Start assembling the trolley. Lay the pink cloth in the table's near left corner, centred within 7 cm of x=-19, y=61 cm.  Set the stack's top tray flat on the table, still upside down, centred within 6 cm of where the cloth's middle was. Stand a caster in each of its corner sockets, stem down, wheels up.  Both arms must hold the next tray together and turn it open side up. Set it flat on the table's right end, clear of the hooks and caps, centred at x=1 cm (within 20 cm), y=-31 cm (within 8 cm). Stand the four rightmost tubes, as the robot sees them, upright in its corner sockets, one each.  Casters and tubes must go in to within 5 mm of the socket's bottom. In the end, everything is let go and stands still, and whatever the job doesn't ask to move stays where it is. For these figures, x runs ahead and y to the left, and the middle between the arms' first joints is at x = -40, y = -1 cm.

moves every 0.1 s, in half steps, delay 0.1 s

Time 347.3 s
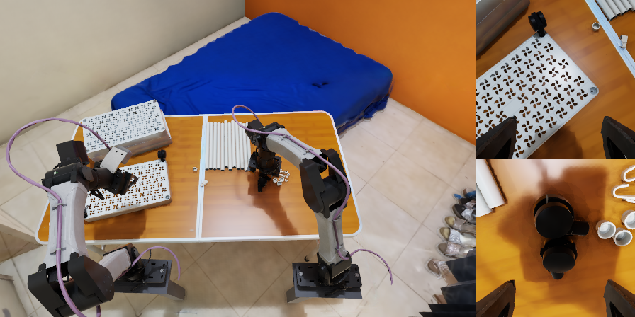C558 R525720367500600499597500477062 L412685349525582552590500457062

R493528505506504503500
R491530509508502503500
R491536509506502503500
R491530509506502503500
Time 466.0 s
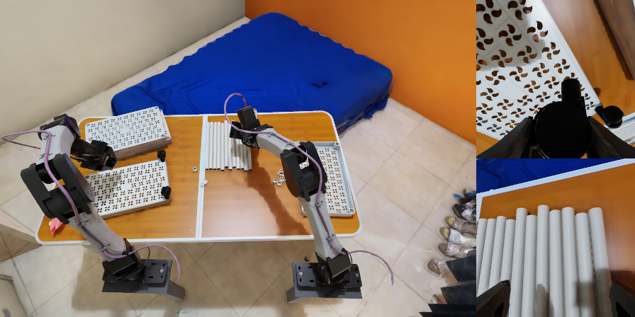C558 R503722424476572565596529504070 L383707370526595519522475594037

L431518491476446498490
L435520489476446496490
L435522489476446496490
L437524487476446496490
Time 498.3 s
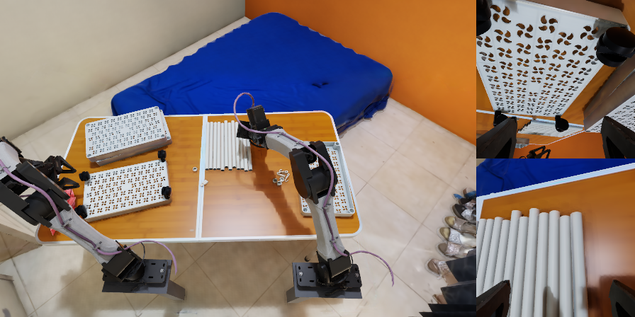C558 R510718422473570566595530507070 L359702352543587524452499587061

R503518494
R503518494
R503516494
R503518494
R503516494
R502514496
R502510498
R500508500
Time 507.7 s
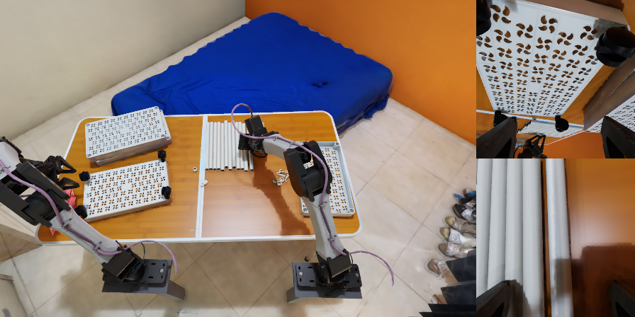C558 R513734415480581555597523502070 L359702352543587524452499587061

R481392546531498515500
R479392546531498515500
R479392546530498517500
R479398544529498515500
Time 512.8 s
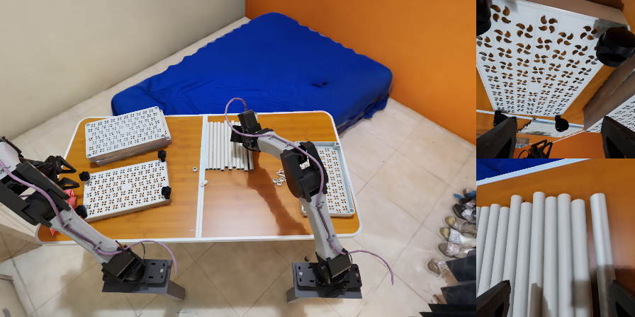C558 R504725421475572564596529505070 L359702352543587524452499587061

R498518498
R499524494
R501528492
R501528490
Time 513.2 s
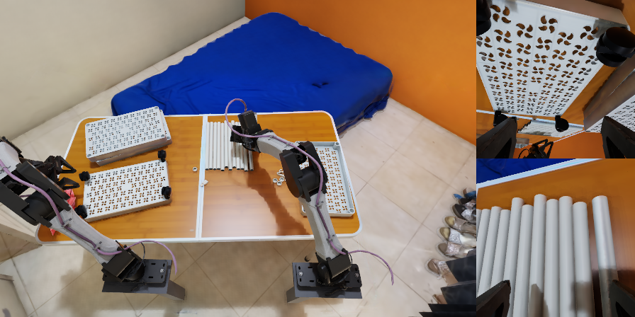C558 R503726422474571565595529506070 L359702352543587524452499587061

R501528490
R501524492
R499522492
R501518492
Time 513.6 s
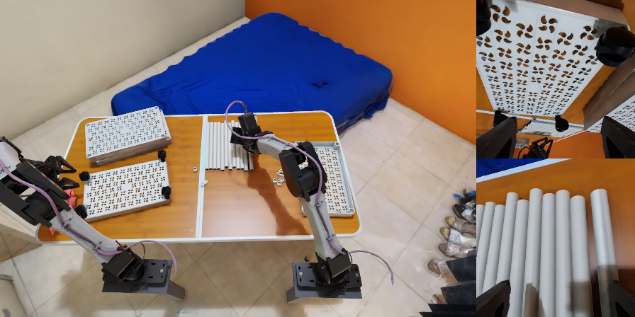C558 R504728422474571565595529506070 L359702352543587524452499587061

R501516492
R499514492
R499514492
R501514492
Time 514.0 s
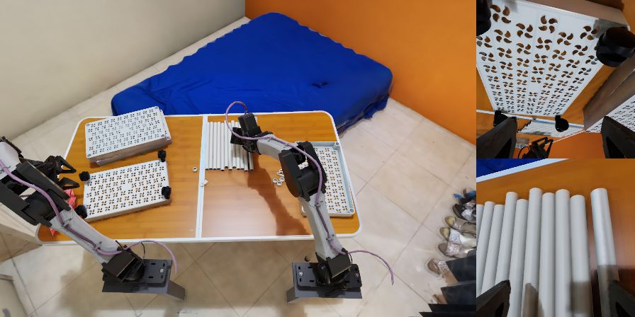C558 R504729422474571565595529506070 L359702352543587524452499587061

R501512492
R498508496
R501508494
R503508494
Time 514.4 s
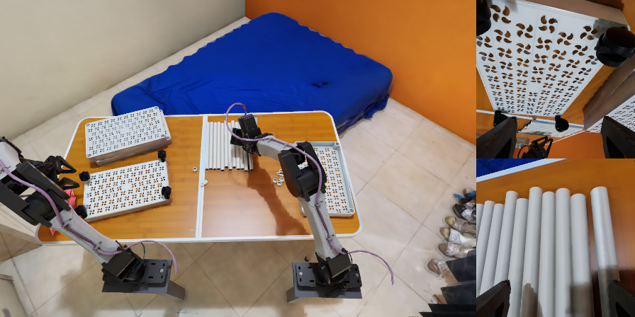C558 R503729422474570566595530506070 L359702352543587524452499587061

R503508494
R503508494
R503508494
R503508494
R503508494
R503508494
R503508494
R503508494
R503508494
R503506494
R503506494
R503506494
R503506494
R502506496
R504506496
R508506497
R512506497
R518506498
R524506498
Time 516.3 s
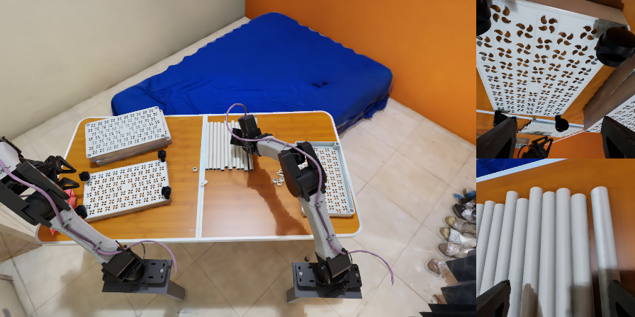C558 R503729422474570567595530507070 L359702352543587524452499587061

R526504499
R528504497494500499500
R532502497494500499500
R528494497494498499500
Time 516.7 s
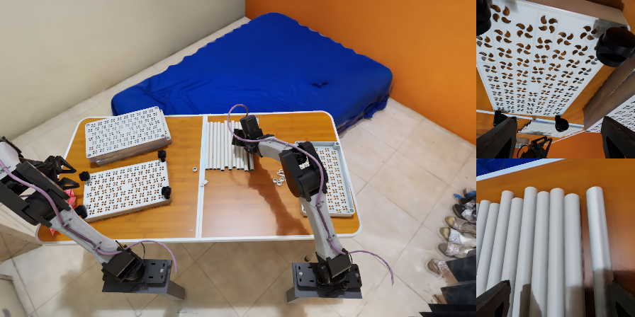C558 R506730421475570567596529506070 L359702352543587524452499587061

R522480496
R515448514
R517438514
R518428518508502505500
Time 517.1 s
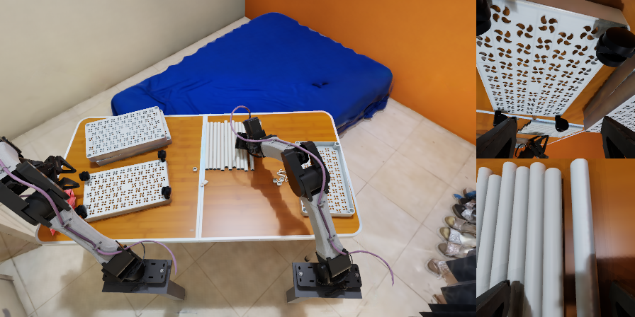C558 R509734418475575562596527506070 L359702352543587524452499587061

R516416524510502505500
R513406529516502506500
R508394537519502508500
R502394542523502510500
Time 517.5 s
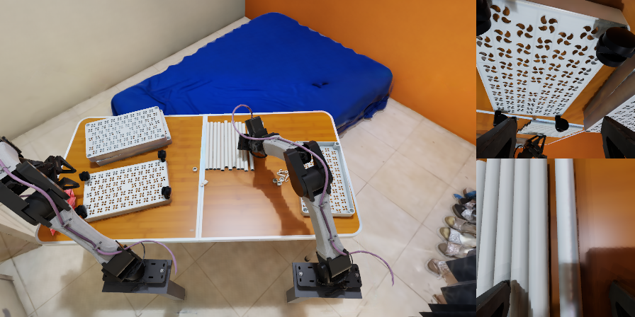C558 R512734415478580556597525503070 L359702352543587524452499587061

R495394548527502511500
R491392551529500513500
R491392553531500513500
R491392553531500513500
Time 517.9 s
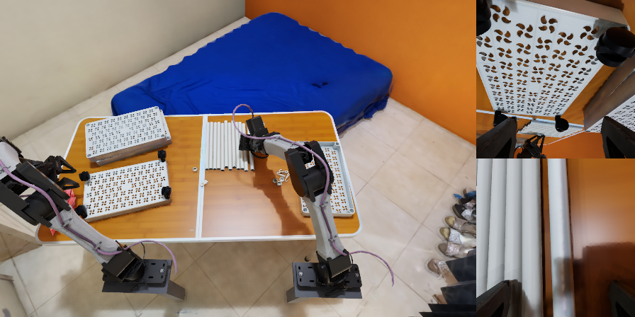C558 R513734414478581554597524503070 L359702352543587524452499587061

R491392553531502513500
R491400551529502511500
R489420545525500511500
R489452529517500506500
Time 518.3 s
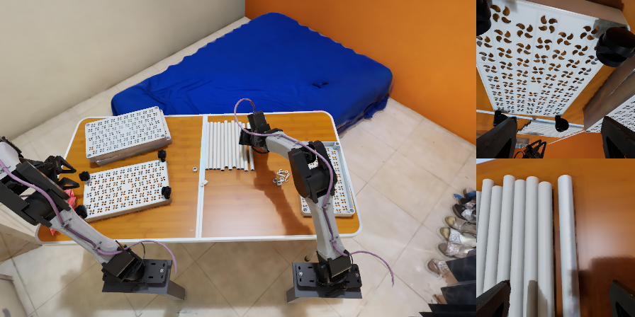C558 R512724418476576561596528504070 L359702352543587524452499587061

R495488512506500503500
R498512500
R500514498
R500514498
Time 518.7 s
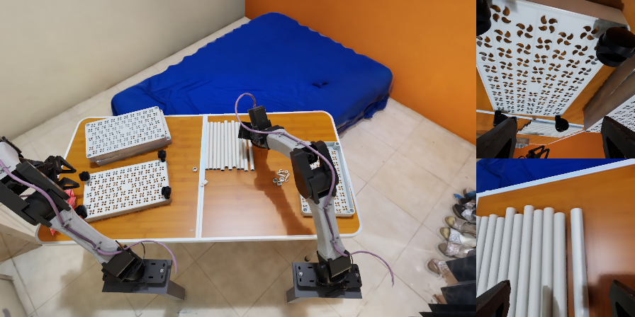C558 R511719421474571565595530506070 L359702352543587524452499587061

R500514498
R500514498
R500514498
R500514496
R500514496
R500516496
R500516496
R500516496
R500512496
R500508498
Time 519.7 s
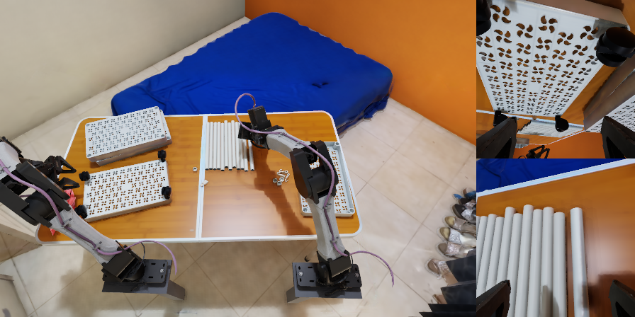C558 R511719421474571565595530506070 L359702352543587524452499587061

hold
hold
hold
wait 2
R508506499501500488469
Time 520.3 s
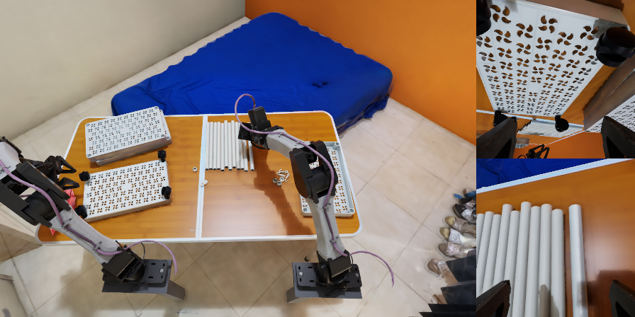C558 R512720421474572564595529506070 L359702352543587524452499587061

R518512500502500476469
R526518501502502464484
R534520501502502458500
R526522501505500454500
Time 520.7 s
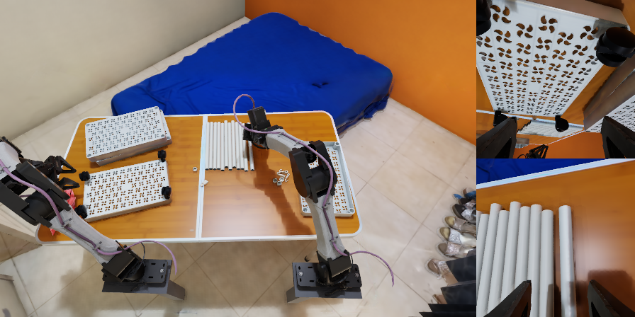C558 R514722422481574565598521505039 L359702352543587524452499587061

R518522500505498450500
R504530498506496464500
R496534498504496480500
R496530498503498490500
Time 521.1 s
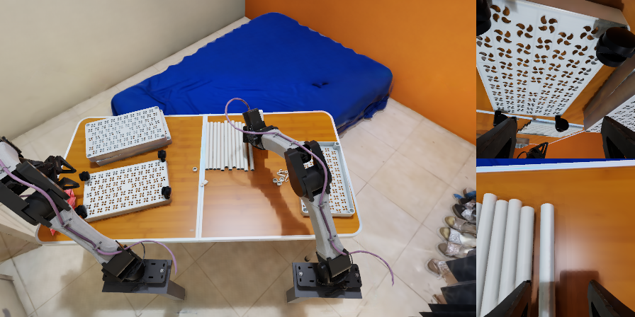C558 R516725423493575566600505506039 L359702352543587524452499587061

R500526498503500494500
R500524496
R501520494
R501522494
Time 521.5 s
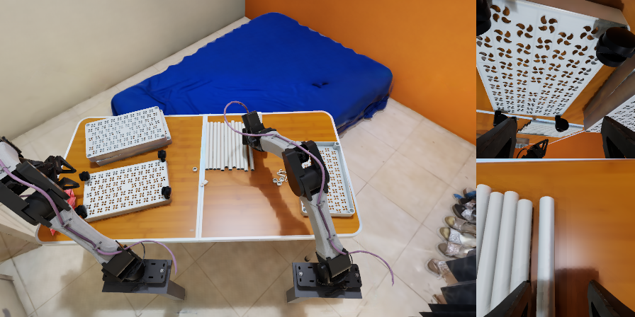C558 R516728423494575566600503506039 L359702352543587524452499587061

R501526492
R503532490
R503534488499500494500
R503530488499500494500
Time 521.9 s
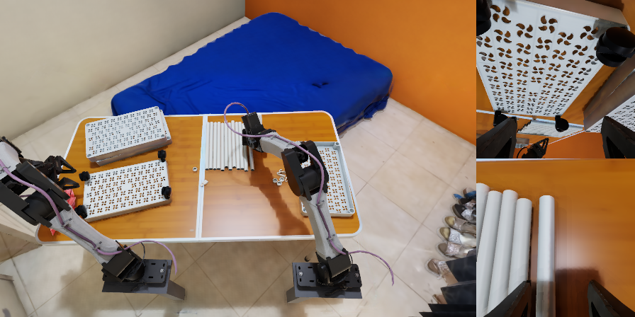C558 R516730423494575566600503506039 L359702352543587524452499587061

R501524490
R501516492
R501514492
R501512492
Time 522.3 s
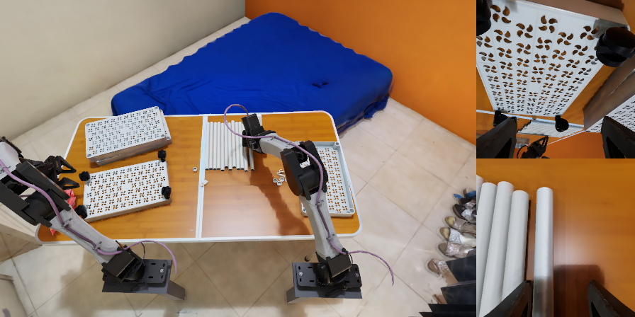C558 R516732423494575566600502506039 L359702352543587524452499587061

R501512490
R501512490
R499508494
R500504496
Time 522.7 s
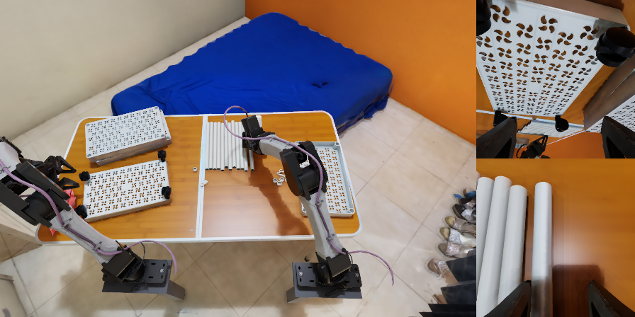C558 R516733422495575566600501506039 L359702352543587524452499587061

hold
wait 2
R504500500
R506502503
R510504503
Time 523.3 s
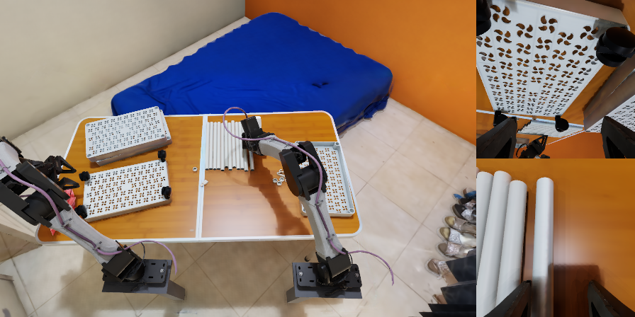C558 R516734422496575566600500506039 L359702352543587524452499587061

R512506503
R516508504
R518508504
R514504503
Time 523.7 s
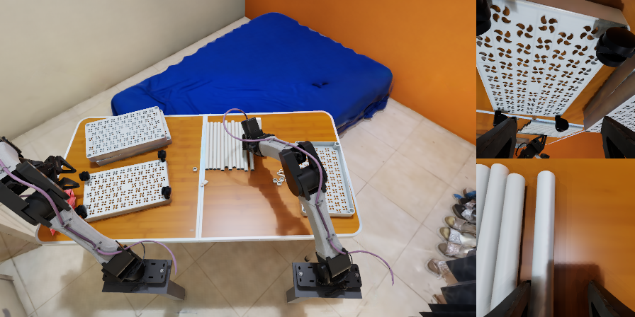C558 R517735421496575566600499507039 L359702352543587524452499587061

R510500505
R509496507
R509498507
R510498505
